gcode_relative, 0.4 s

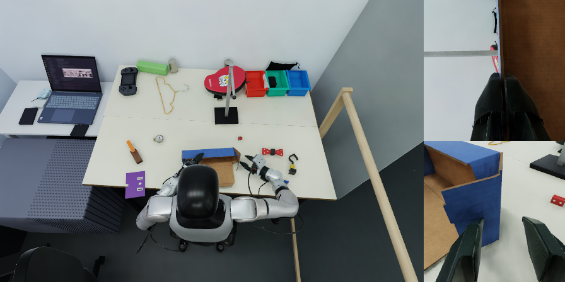R 290 -181 62, 62 75 -26, 77 -64 0, 36. L 290 19 100, 78 -63 -1, -2 0 -100, 2. Camera -186 -34 1072, 49 1 -87, 3 -100 1

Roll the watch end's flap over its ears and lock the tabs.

T1 G91 G1 X0.5 Y25.2 Z-0.1 A-0.1 B0.1 C0.3 S36.0
T2 G91 G1 X0.0 Y0.0 Z0.0 A0.0 B0.0 C0.0 S0.0
